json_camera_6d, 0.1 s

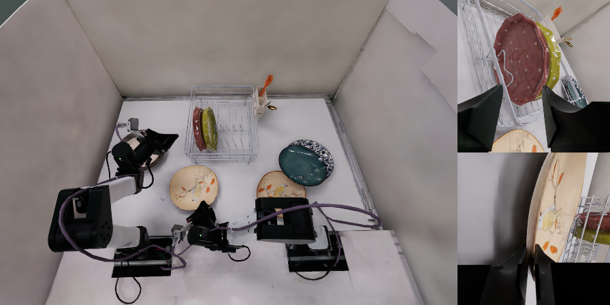R -104 207 848, -51 -37 78, -15 -85 -50, 8. L -220 -61 816, 50 -73 46, 63 -6 -77, 47. Camera 852, 0 -52 -86
{"right": {"position": [-0.104, 0.207, 0.848], "rotation": [-0.850, 0.369, -0.375, -0.147, -0.851, -0.504], "gripper": 0.008}, "left": {"position": [-0.220, -0.061, 0.816], "rotation": [-0.597, -0.678, -0.429, 0.629, -0.064, -0.775], "gripper": 0.047}}

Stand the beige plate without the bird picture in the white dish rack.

{"right": {"position": [-0.101, 0.206, 0.833], "rotation": [-0.850, 0.370, -0.374, -0.150, -0.852, -0.502], "gripper": 0.000}, "left": {"position": [-0.224, -0.016, 0.815], "rotation": [-0.688, -0.691, -0.221, 0.507, -0.240, -0.828], "gripper": 0.047}}
